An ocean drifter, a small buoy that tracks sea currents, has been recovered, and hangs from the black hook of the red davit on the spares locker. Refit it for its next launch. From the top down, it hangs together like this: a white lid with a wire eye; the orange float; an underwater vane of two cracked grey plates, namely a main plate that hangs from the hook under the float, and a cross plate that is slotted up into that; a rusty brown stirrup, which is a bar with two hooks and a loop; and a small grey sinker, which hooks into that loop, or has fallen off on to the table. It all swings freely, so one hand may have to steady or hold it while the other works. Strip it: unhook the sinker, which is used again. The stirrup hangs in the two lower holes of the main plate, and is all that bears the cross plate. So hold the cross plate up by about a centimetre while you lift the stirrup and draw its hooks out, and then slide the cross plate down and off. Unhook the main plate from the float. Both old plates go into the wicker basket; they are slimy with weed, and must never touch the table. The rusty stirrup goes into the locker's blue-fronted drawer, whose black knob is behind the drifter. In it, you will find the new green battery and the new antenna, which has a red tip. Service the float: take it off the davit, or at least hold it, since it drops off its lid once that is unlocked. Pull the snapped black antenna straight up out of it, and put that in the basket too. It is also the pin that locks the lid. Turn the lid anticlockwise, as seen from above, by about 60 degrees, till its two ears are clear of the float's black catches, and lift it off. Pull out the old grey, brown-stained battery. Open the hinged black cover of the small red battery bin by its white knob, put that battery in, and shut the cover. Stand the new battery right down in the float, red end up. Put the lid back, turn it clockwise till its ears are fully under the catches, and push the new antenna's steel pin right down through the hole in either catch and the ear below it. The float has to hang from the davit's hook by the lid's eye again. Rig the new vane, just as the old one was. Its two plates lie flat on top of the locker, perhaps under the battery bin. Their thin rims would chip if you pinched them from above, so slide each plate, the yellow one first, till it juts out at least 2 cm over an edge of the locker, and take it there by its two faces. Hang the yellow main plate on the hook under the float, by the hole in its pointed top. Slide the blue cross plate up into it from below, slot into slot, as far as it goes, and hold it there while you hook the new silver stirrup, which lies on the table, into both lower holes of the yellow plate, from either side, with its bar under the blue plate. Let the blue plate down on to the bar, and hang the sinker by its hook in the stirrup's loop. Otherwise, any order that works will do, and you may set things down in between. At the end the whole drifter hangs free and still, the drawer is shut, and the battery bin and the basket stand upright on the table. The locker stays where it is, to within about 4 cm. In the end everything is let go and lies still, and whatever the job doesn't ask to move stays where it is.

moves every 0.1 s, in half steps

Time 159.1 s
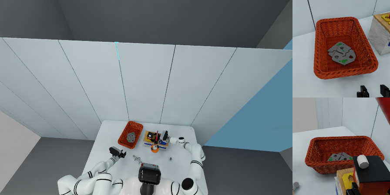C547 R523799381427556538547500589061e597714313 L454804346530575559589501454033e391718267

R492504501502498500460
R496500501502498500460
R498500500500500500460
R500500500500500500460
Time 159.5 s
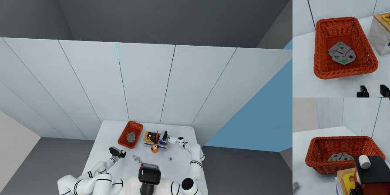C547 R522799381427556538546500589049e597715313 L454804346530575559589501454033e391718267

R500498500500500500460
R500498500
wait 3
R515484492
R531468481
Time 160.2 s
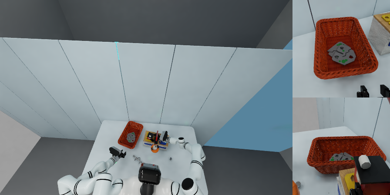C547 R523798379426556537545500589049e599714312 L454804346530575559589501454033e391718267

R552474473
R566486471
R571496462
R547494474
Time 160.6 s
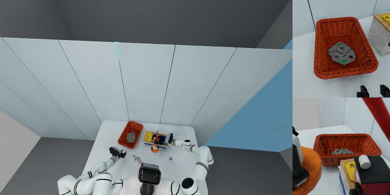C547 R535796373427557538546500589049e608709306 L454804346530575559589501454033e391718267

R542496473
R545494463
R559498450
R542496469
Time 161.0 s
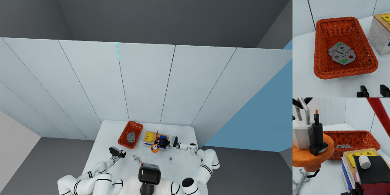C547 R544795365427557538546500589049e614708299 L454804346530575559589501454033e391718267

R535496466
R535496454
R545502440
R531500465
